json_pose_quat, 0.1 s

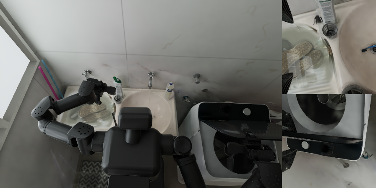R 112 -638 393, 60 -26 -76, 80 12 59, 33. L 404 260 237, 15 -3 -99, -96 22 -15, 95. Camera -196 -38 1363, 49 1 -87, 4 -100 1
{"right": {"position": [0.112, -0.638, 0.393], "rotation": [0.325, 0.654, 0.672, 0.121], "gripper": 0.033}, "left": {"position": [0.404, 0.260, 0.237], "rotation": [0.048, -0.623, 0.779, -0.059], "gripper": 0.095}}

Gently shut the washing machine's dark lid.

{"right": {"position": [0.073, -0.640, 0.364], "rotation": [0.338, 0.669, 0.646, 0.143], "gripper": 0.031}, "left": {"rotation": [0.049, -0.623, 0.779, -0.059], "gripper": 0.094}}
